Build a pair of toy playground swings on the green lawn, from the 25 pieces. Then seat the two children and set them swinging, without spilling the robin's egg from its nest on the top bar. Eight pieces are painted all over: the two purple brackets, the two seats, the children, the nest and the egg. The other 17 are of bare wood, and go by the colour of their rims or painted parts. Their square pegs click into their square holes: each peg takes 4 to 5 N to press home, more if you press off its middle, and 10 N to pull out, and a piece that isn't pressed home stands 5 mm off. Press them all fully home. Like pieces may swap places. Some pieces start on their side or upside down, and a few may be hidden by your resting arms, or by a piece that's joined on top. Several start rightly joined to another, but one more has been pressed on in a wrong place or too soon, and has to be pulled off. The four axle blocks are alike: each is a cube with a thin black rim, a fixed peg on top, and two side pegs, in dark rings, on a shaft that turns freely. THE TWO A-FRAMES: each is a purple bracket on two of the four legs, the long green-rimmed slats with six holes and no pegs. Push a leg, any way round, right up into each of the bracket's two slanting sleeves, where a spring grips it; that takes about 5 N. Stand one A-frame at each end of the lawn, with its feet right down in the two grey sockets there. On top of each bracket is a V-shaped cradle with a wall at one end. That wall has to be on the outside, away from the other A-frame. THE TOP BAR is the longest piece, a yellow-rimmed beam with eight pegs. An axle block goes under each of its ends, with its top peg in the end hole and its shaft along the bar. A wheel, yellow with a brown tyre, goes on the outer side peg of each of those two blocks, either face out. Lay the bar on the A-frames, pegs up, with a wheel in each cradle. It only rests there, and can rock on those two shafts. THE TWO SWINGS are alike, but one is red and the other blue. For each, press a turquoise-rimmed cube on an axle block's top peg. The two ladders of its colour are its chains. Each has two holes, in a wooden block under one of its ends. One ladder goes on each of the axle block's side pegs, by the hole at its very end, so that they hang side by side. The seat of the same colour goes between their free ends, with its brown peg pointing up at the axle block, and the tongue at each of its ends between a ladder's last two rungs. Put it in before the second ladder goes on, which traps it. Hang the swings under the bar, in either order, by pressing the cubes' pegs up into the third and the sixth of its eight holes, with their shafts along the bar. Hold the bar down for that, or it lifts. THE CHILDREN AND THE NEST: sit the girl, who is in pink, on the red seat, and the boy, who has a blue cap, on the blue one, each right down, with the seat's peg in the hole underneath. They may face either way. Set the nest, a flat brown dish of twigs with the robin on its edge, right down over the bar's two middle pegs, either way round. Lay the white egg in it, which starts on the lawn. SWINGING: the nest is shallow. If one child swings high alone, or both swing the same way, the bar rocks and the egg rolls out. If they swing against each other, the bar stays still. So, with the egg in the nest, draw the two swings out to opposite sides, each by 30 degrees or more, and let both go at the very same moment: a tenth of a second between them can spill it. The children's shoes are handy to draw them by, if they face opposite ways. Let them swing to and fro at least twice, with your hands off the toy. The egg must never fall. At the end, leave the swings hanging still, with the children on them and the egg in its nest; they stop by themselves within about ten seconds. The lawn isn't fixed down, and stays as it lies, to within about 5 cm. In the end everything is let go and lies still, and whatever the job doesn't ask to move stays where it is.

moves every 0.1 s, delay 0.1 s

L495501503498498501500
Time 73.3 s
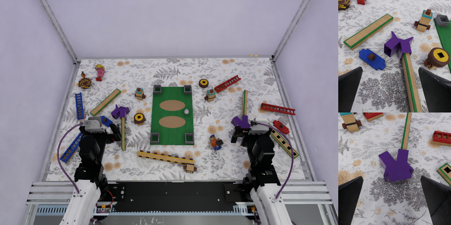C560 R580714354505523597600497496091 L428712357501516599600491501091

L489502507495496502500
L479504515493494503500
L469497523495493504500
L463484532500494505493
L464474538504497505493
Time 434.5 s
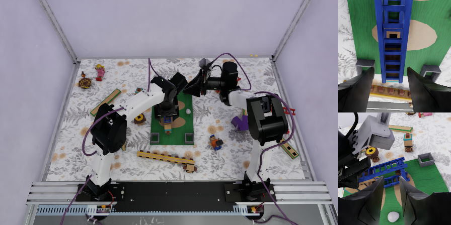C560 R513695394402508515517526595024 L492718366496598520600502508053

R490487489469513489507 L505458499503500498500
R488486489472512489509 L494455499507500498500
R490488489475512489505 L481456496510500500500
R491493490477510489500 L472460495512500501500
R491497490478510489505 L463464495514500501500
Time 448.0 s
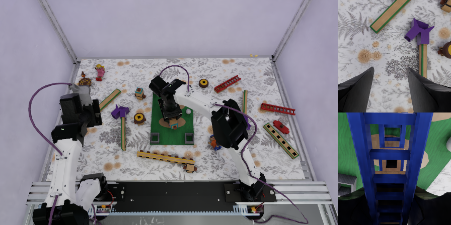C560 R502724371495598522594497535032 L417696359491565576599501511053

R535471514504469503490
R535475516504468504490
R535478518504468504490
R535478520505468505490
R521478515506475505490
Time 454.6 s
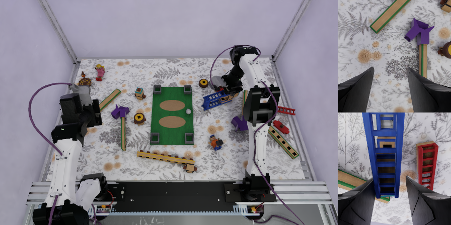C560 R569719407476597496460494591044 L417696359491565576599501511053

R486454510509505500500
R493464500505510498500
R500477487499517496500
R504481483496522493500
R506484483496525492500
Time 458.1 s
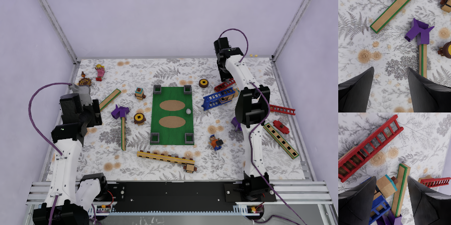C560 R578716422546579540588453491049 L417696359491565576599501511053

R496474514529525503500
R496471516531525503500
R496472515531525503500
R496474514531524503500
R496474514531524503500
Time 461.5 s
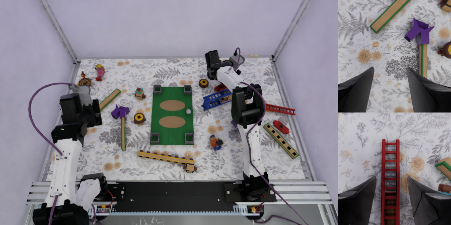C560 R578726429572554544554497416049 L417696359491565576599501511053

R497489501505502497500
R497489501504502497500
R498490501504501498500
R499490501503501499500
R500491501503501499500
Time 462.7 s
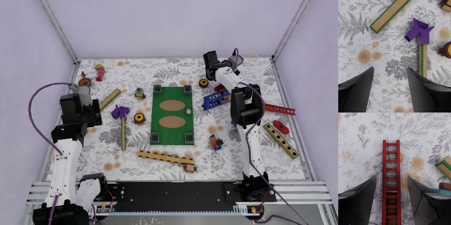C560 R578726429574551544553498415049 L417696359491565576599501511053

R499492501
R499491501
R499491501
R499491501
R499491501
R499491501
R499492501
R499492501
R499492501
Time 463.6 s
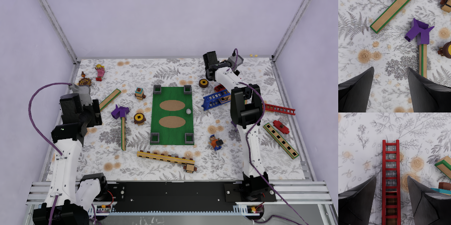C560 R578725429574551544553498415049 L417696359491565576599501511053

R500493501
R500493501
R500493501
R500493501
R500493501
R500493501
R500493501
R500494501
R500494501
R500496501
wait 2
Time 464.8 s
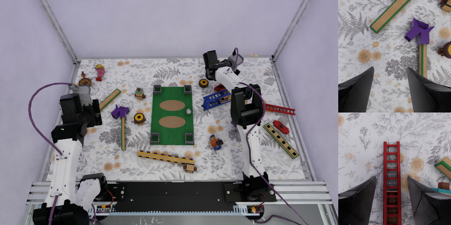C560 R578724429574550545553499415049 L417696359491565576599501511053

hold
R506504503
R513508506501500501500
R517514508
R517520507
R518521507498499501500
R515522506497499502500
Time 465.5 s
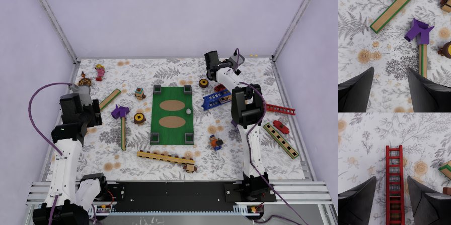C560 R580724432574548547552503414049 L417696359491565576599501511053

R511525504496498502500
R508528503495497502500
R507531502494497501500
R507533502493497501500
R507533501493498501500
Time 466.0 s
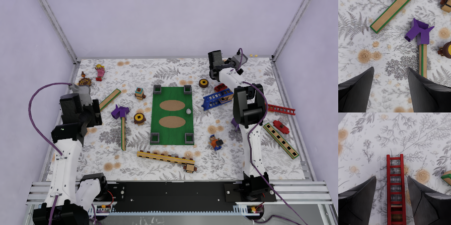C560 R583724434574547548551506414049 L417696359491565576599501511053

R507535500492498501500
R507537500492498501500
R506535500492497501500
R506533500493497501500
R505531499493497502500
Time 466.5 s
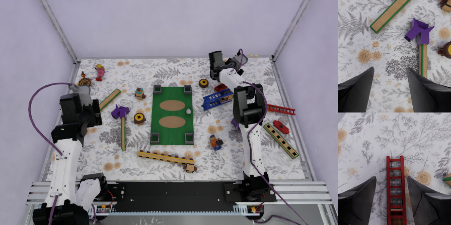C560 R583726435574547548551506414049 L417696359491565576599501511053

R505531498492498502500
R504531497492498502500
R505531497492498501500
R504531497492498501500
R504531497492498501500
R504531497492498501500
R504531497492498501500
R504531497492498501500
R504528497493498501500
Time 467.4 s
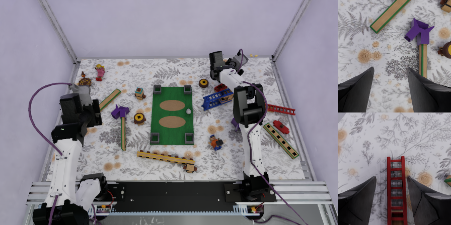C560 R584729435574548547552505415049 L417696359491565576599501511053

R503518498495498501500
R501506500
hold
hold
hold
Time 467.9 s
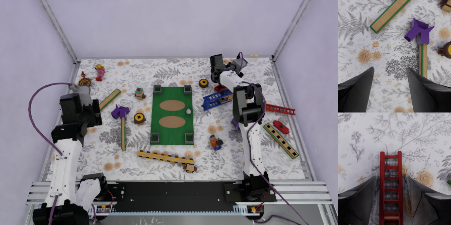C560 R585734434573551546553501415049 L417696359491565576599501511053

hold
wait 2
R500499500500500500460
R500499500500500500460
R500499500500500500463
R500499500500500500469
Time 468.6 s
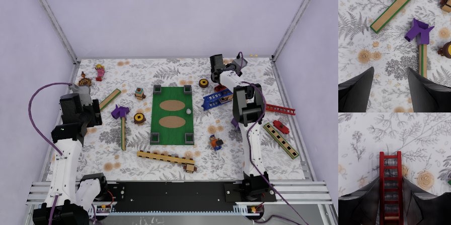C560 R585734434573551546553501415031 L417696359491565576599501511053

R500499499500500500469
R500498500500500500469
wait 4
R500491499 L502500501498502497500
R500484499 L504499502497504494500
R500472499502500501490 L512497505494508488500
R500459499503500502490 L521492507492511484500
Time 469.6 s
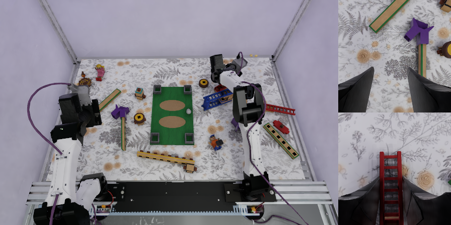C560 R585734434573551546553500415031 L417696359494566575599497510053

R495452499510498507490 L534489511491515481500
R490444500517497512490 L543489510490516479500
R480442499523495516490 L549489509488516478500
R471446501526494518490 L553485509489516477500
R465454503527494520490 L556484510488516476505
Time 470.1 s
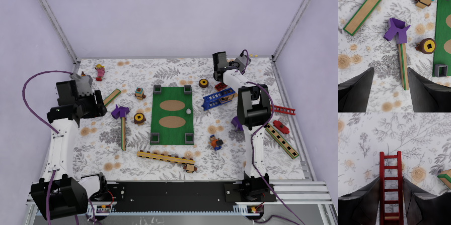C560 R582722430565553554556514419031 L427692366520573566597477496053

R460460504526494521490 L555486509488514476505
R466468506521495517490 L543490502489510481500
R461466505522494517490 L543488502490510481500
R459464503522494518490 L545486503489511481500
R465467501519495516490 L540486504491510483500
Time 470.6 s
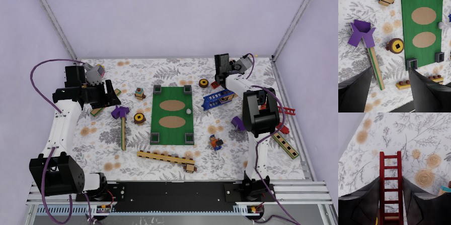C560 R573717429552553567556538426031 L441688372543572554589456487057

R461461501521495517490 L543486505490511482500
R458458501522494519490 L545485503489511481500
R463464500519495517490 L539485502490509483500
R458462499520493518490 L543484503489511482506
R455460499521493520490 L545484502488511481506
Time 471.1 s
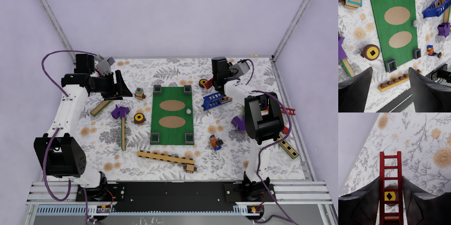C560 R562711428540549578553557437031 L454685378560567543579441482059

R462466497518494517490 L538485501490510483500
R458462497519493519490 L541485501489511482500
R455459497520492520490 L541483501488511481500
R462463497518493518490 L535483501490510483500
R457461496518492519490 L536484500489511482500
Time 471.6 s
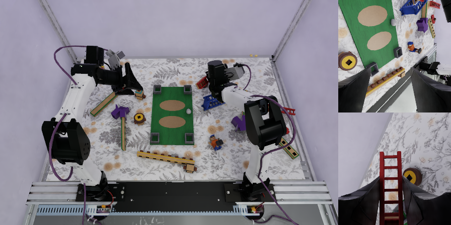C560 R549707425526543586546573449031 L466682384575558531565427480063

R454458495519491521490 L537483497488512481500
R461462495517492518490 L532483498490511483500
R457460493518491520490 L531484497489512482500
R455457493519490521490 L529484495488513481500
R462461493517491519490 L524484495489511483500
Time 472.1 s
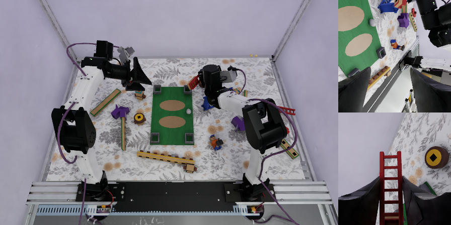C560 R537702423512535593537585463031 L475679387586547518550415481063

R458458491517490520490 L520487492489511484500
R455455490518489522490 L515488488489510485500
R462457491516490519490 L512487488491508488500
R458456490517489521490 L510489489493507491500
R456456489517487522490 L508490489494505493500
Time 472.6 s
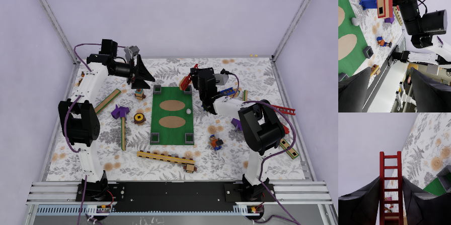C560 R524697421498525597525594477031 L478678388592537509538409484063

R464461490515489519490 L507490490495504494500
R459463488515487520490 L507492490495504495500
R457467487514486521490 L507493491495504496500
R453469486515484522490 L506493491495504496500
R453474485514483521490 L506493491496504496500
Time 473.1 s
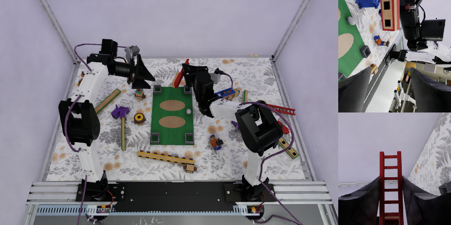C560 R511686418483508598508599493031 L479677388593536508537408484063

R462478487511485518490 L506494491496504496500
R468476488511486517490 L506495491496503496500
R472473489511487517490 L506495491496503496500
R473473489511487516490 L506495491496504496500
R474476489510487514490 L506495491496504496500
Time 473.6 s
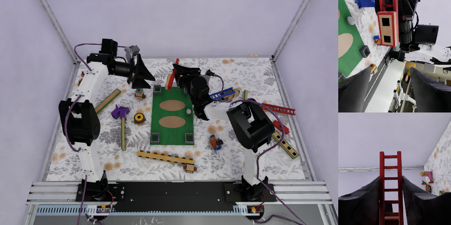C560 R502685416470497595493600501031 L479677388593536508537408484063

R478475491509490512490 L506495491496504496500
R481473492509490512490 L506495491496504496500
R481471493510489513490 L506495491496504496500
R480471493511488514490 L506495491496503496500
R480472492511487515490 L506496492497503497500
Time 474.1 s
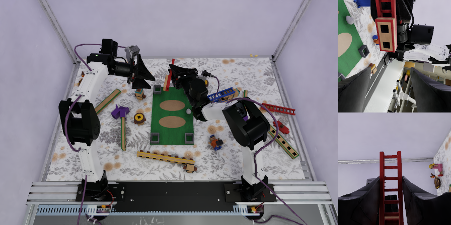C560 R498683415463490592485599505031 L479677387594534507535408485063

R483474492511486515490 L504496494498502498500
R485473491511486515490 L503497495498502499500
R489473492510488513490 L502498496
R490474492509491510490 L502498497
R494475493508494508490 L502498497
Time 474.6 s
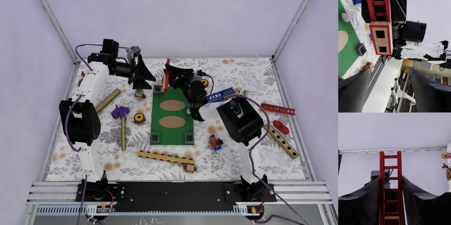C560 R493682414454482587475597507031 L480676386594534505534407486063

R495476495507495507490 L502498497
R496479496506496506490 L502498497
R496481496505496506490 L502498497
R497482497505497505490 L502498498
R497482497505497505490 L502498498
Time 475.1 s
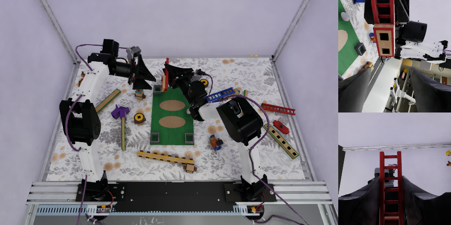C560 R493681413453480586473596508031 L480676386594534505534407487063

R497482497505497505490 L502498498
R497482497505497505490 L501499498
R497482497505497505490 L501499498
R497482497505497505490 L501499498
R497485497505497505490 L501499498
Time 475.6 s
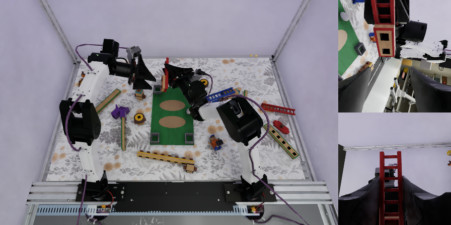C560 R492679413453477585472595510031 L480676386594534505534407486063

R498490498503498503490 L502499499
R499497498 L502499499
hold
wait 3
L506501499
L512502499
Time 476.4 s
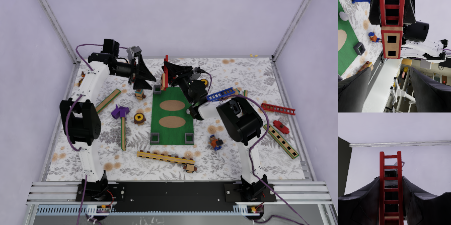C560 R492676412452474584469594512031 L480676385594533504533407486063

L517504500
L519506500499498500500
L517508501499497500500
L511505502499496500500
L508499503502496501500
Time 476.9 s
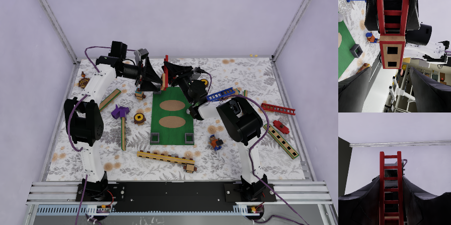C560 R492676412452474584469594512031 L488679385595532500532406488063

L506496503503496501500
L507498502503496502500
L507500500502496502500
L506500500502496503500
L505499501502496503500
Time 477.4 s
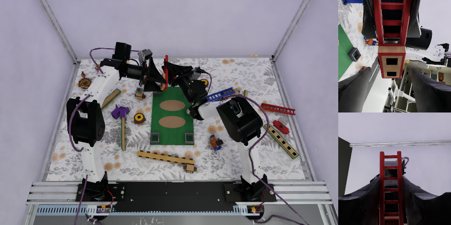C560 R492676412452474584469594512031 L491680385595530500530406488063

L502498502503496503500
L500497502503496502500
L498498502503495502500
L498498502502495503500
L498498501502496503500
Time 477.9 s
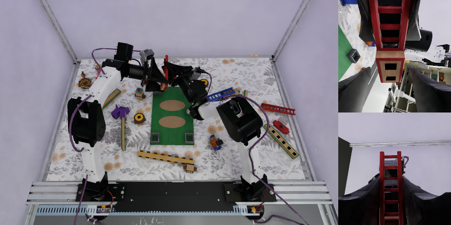C560 R492676412452474584469594512031 L492680385595530500530406487063

L497497501502496503500
L497497501502496503500
L497497501502496503500
L497497501502496503500
L498497500502496503500
L497497501502496503500
L498497500502496502500
L498497500502497502500
